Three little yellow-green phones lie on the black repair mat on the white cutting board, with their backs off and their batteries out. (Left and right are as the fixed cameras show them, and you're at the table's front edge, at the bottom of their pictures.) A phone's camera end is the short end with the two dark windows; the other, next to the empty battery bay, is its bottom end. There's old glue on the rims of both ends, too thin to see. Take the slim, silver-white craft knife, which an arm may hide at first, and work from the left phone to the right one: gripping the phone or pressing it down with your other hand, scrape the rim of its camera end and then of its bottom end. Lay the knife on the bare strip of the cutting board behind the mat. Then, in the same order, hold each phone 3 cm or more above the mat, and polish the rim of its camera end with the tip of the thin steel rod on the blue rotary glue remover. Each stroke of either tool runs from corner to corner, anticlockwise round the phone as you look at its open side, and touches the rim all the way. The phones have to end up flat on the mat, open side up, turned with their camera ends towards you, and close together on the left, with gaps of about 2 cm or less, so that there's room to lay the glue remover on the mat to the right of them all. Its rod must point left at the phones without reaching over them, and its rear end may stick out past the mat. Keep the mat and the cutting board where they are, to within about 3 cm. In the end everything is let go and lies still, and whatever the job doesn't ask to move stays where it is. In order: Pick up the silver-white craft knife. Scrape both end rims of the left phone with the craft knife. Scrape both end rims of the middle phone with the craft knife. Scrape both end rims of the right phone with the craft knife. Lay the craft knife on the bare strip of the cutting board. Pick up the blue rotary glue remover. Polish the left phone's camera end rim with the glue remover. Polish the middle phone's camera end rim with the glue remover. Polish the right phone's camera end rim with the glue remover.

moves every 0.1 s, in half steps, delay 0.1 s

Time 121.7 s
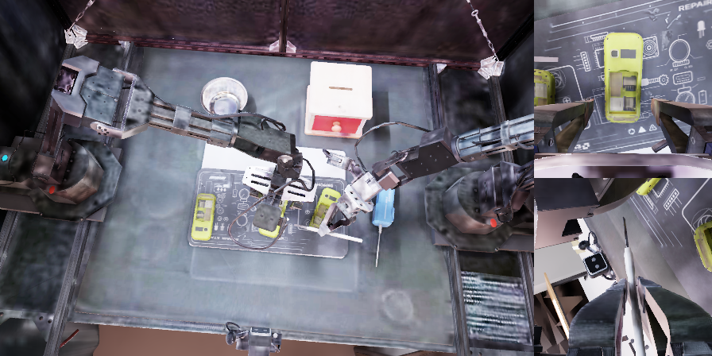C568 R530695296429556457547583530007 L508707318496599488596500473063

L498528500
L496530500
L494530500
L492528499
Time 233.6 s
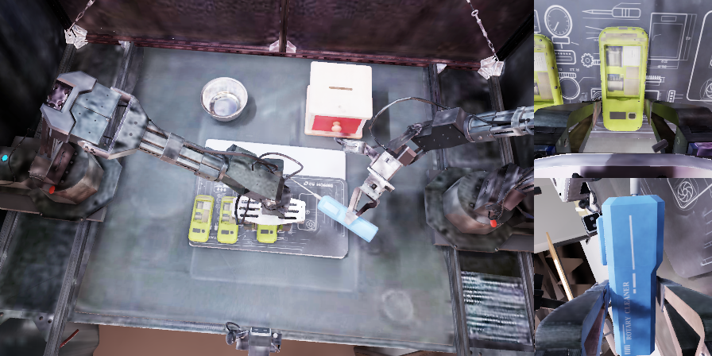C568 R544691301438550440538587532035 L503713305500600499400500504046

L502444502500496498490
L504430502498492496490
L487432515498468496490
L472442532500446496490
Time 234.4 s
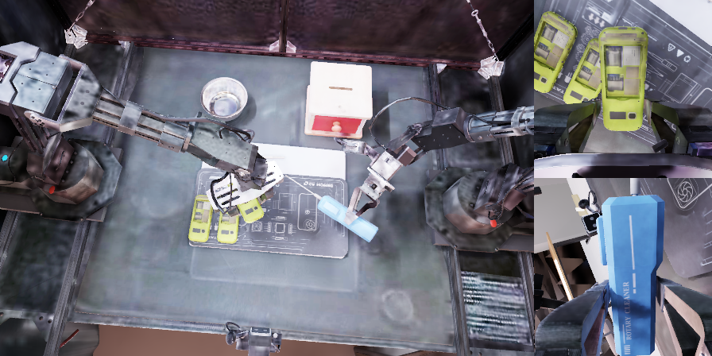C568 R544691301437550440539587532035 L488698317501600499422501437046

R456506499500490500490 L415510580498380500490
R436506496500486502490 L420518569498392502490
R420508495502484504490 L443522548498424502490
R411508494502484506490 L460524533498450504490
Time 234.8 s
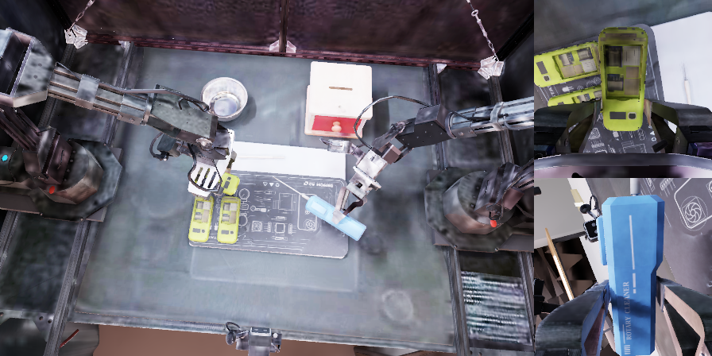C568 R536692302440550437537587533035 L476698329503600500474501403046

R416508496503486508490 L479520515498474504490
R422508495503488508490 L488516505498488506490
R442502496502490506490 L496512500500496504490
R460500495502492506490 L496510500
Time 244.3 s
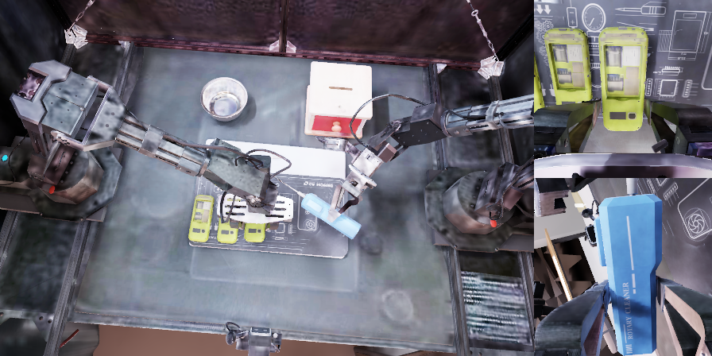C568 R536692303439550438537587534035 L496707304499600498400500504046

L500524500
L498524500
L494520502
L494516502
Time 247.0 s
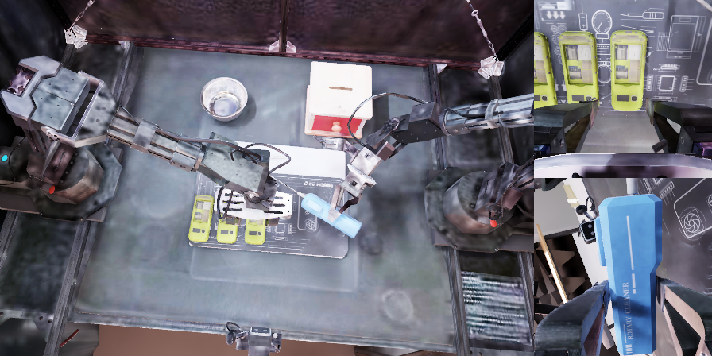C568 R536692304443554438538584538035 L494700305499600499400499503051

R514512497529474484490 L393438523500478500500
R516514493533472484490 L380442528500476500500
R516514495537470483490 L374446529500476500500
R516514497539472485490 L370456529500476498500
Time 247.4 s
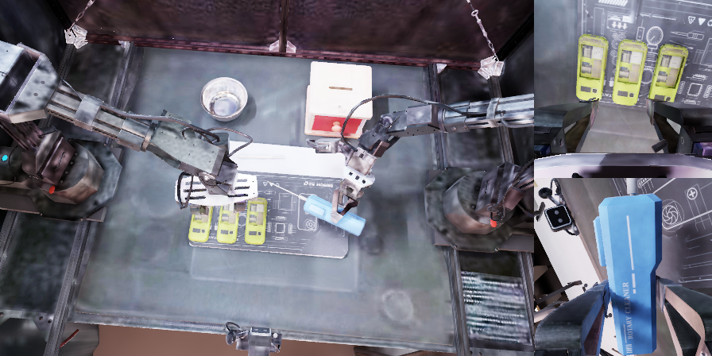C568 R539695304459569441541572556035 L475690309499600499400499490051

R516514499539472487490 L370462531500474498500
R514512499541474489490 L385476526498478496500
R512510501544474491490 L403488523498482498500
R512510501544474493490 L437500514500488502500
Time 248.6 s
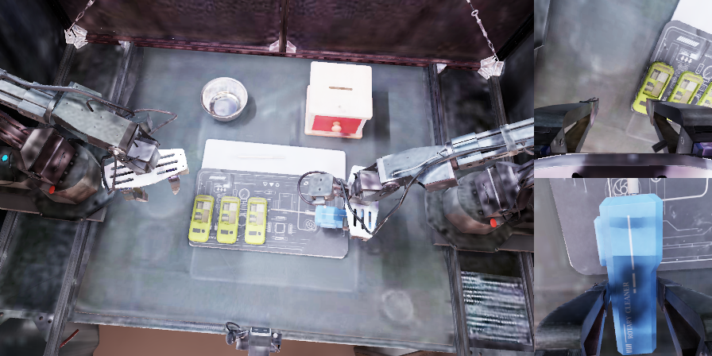C568 R547703306485599495514507599035 L448683315502600499404501473051

R508522497514490503490 L498504500
R506524498506494502490
R506526498
R506526498
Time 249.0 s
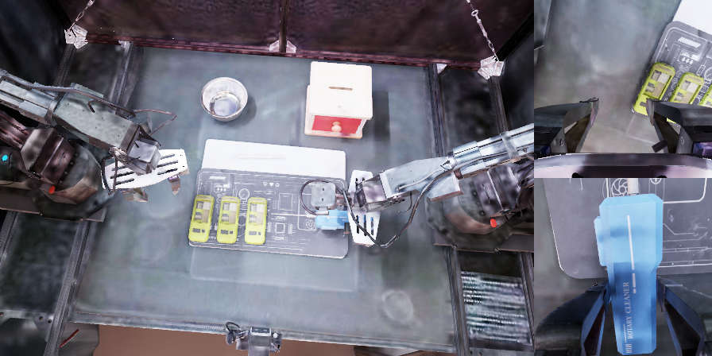C568 R547705306483599502509500600035 L447684315501600499404501472051

R506528498
R506528498
R508528497
R506526498
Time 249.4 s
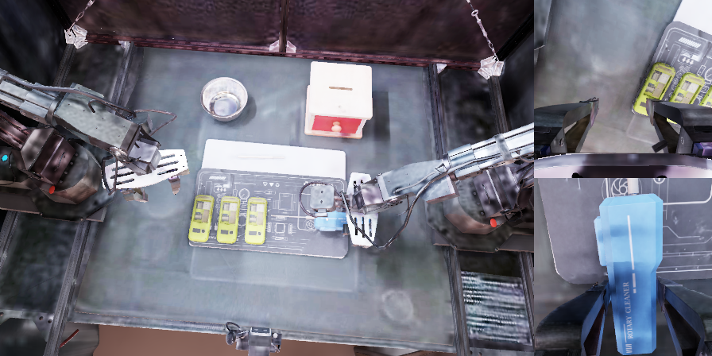C568 R547708306483599502509500600035 L447684315501600499404501472051

R508524497
R508520497
R506516498
R508514497
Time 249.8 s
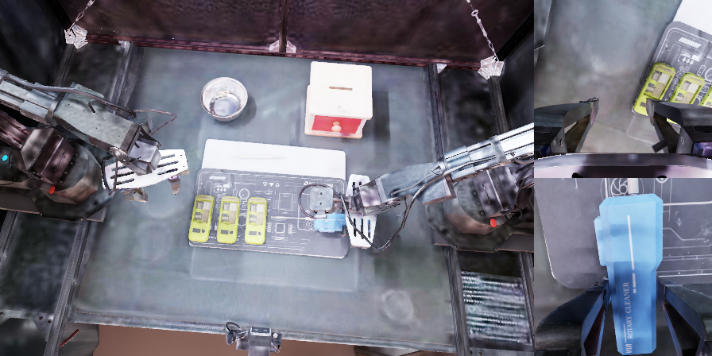C568 R547710306483599502509500600035 L447684315501600499404501472051

R508512497
R508510497
R506510498
R508510497
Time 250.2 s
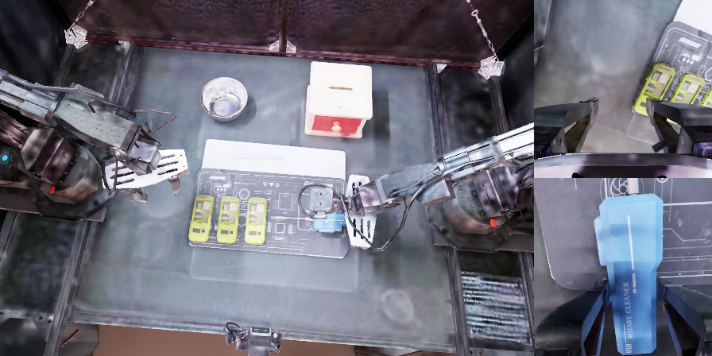C568 R547711306483599502509500600035 L447684315501600499404501472051

R506508498
R504504496
R502502498
hold
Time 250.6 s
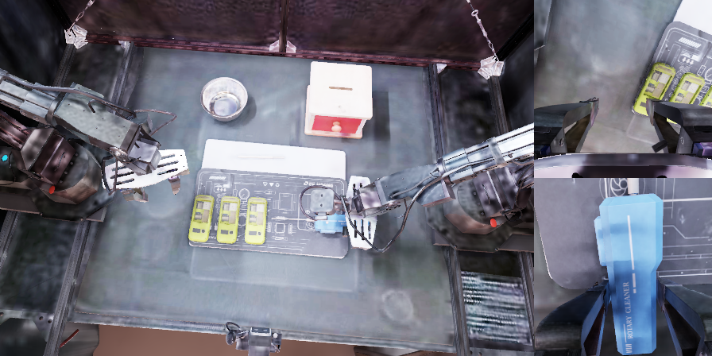C568 R548712306483599502508499600035 L447684315501600499404501472051

hold
hold
R500500500500500500529
R500500500500500500529
R500500500500500500524
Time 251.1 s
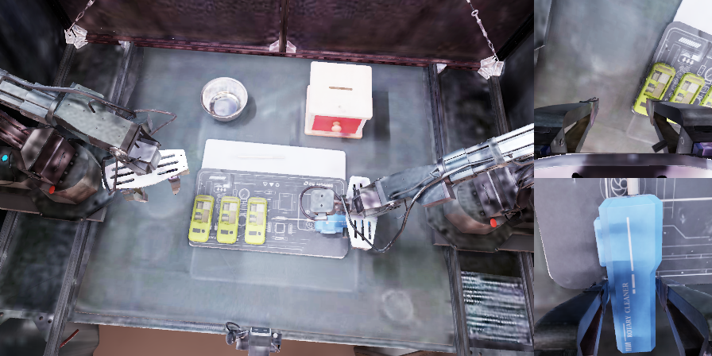C568 R548712306483599502508499600057 L447684315501600499404501472051

R500500500500500500506
hold
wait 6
R500490500
R500478502
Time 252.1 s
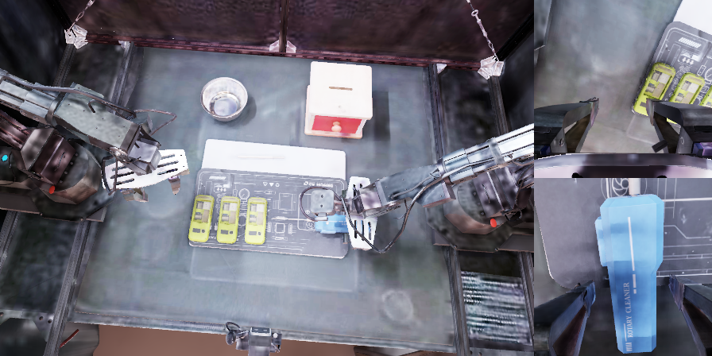C568 R548712306484599502508499600063 L447684315501600499404501472051

R500452500
R496428498
R498398498500500506500
R506382496
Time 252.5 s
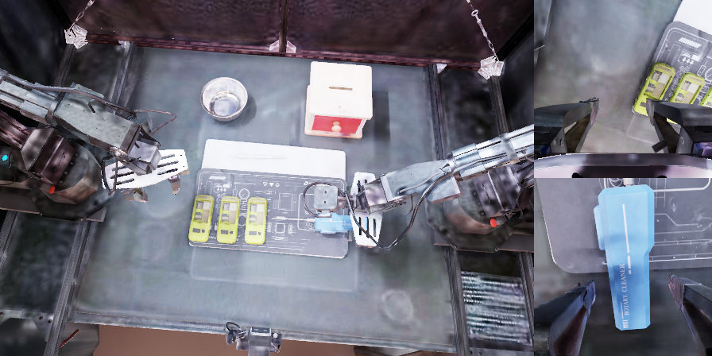C568 R550705306485599503509498600063 L447684315501600499404501472051

R518376495
R526378494
R530396494
R528408494
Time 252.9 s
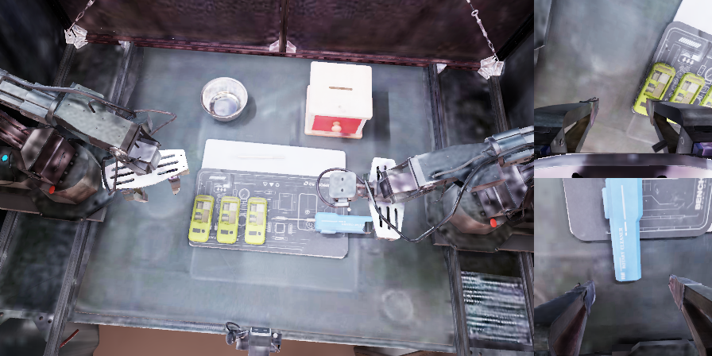C568 R555684306484599503508498600063 L447684315501600499404500472051

R518434495
R510452495
R502472496
R496482498
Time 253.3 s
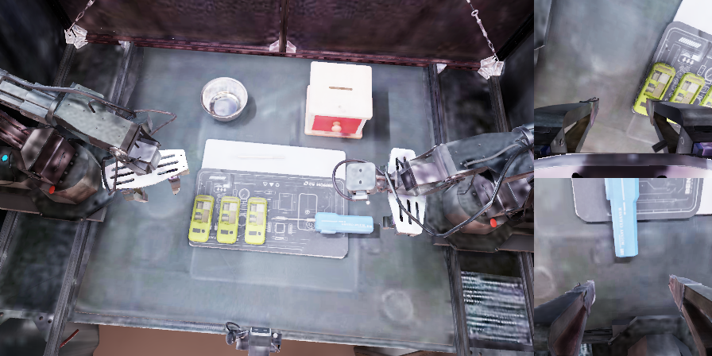C568 R559676305484599503508498600063 L447684315501600499404500472051

R494486496
R492488497
R492488499
R492488499
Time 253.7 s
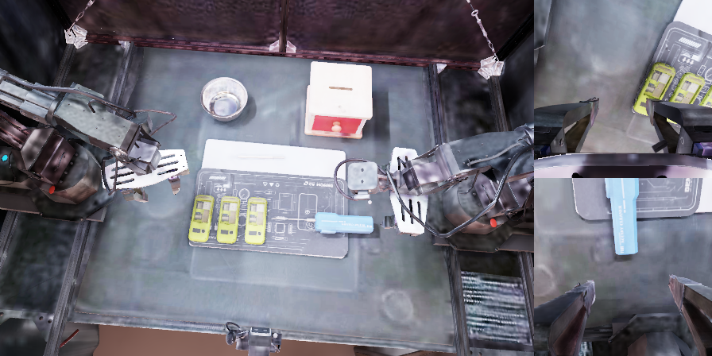C568 R559676305484599503508498600063 L447684315501600499404500472051

R494492498
R496494498
R498498500
hold
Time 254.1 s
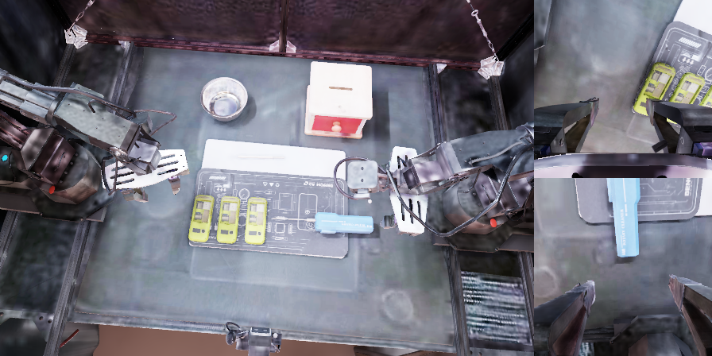C568 R558674305483599503508498600063 L447684315501600499404500472051

hold
hold
hold
hold
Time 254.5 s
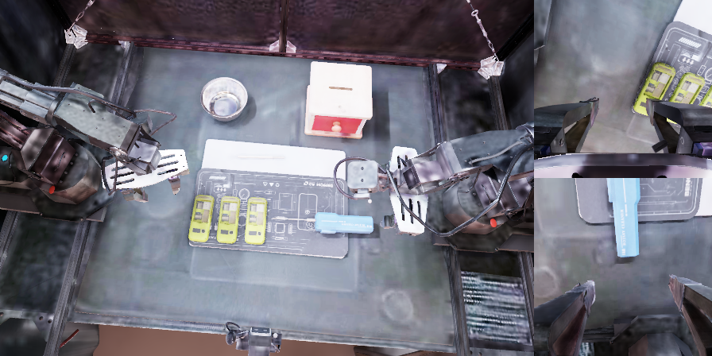C568 R558674305483599503508499600063 L447684315501600499404500472051

hold
hold
hold
hold
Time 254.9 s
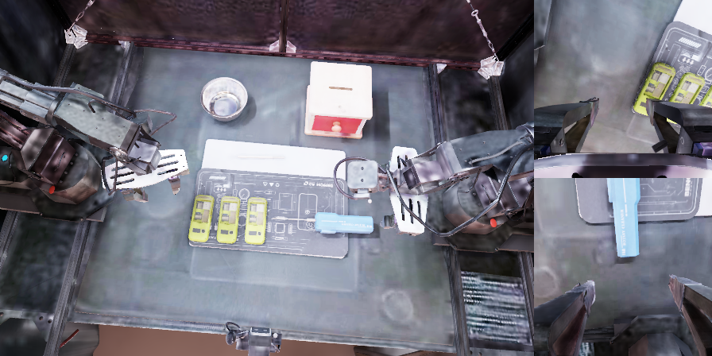C568 R558674305483599503508499600063 L447684315501600499404500472051

hold
hold
hold
hold
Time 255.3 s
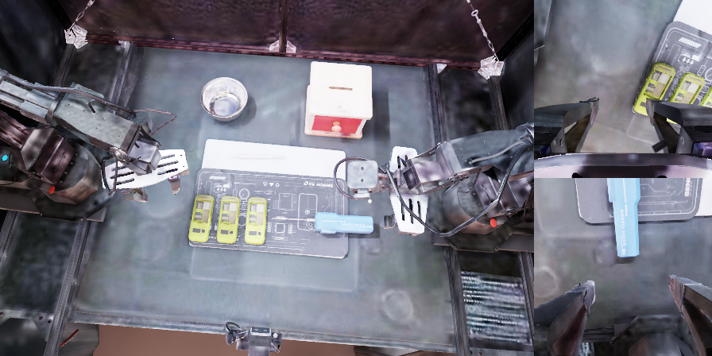C568 R558674305483599503508499600063 L447684315501600499404500472051

done
